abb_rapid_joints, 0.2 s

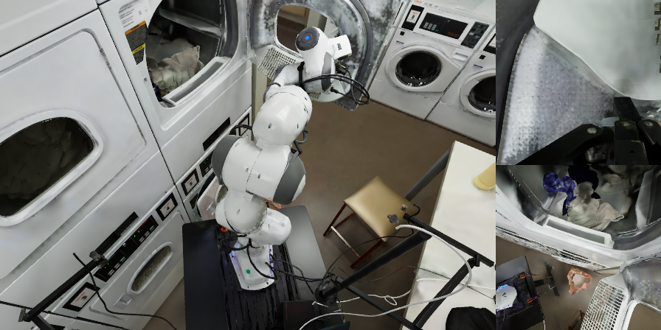R joints -31 -17 -7 -121 -27 148 30, 469 -423 1618, 40 -61 -69, 81 58 -4, 0. Camera -351 84 2283, 56 -11 -82, -19 -98 0
MoveAbsJ [-31.4,-16.9,-7.5,-121.1,-27.2,147.8,29.6], vmax, fine, tool0;
g_MoveTo 0.0;

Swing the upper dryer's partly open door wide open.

MoveAbsJ [-30.9,-14.0,-8.9,-117.9,-25.2,148.9,26.5], vmax, fine, tool0;
